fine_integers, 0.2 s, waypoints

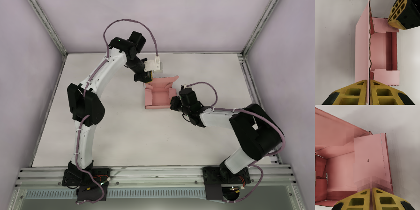R 358 -95 62, 69 35 -63, 2 -88 -48, 0. L 408 24 177, 4 -48 -88, -100 -2 -4, 1. Camera -112 -3 852, 49 -1 -87, -1 -100 0
35833,-9475,6237,-24683,2354,-10028,0,40776,2440,17716,19662,-19465,5408,66

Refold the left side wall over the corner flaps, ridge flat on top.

35362,-9268,4698,-24935,2209,-9864,0,41418,2380,16954,19677,-19441,5268,0
